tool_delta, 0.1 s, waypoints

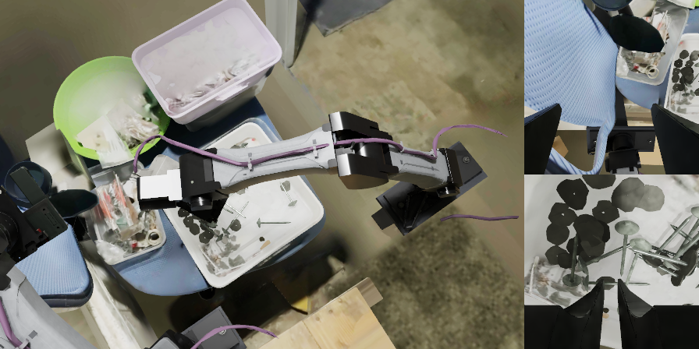R -97 967 168, -13 99 7, 44 -1 90, 12. L -343 706 84, -25 89 38, 83 -1 56, 87. Camera 1022, 0 97 24, 100 0 0

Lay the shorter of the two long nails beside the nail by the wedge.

R500503510500499502499 L500500500
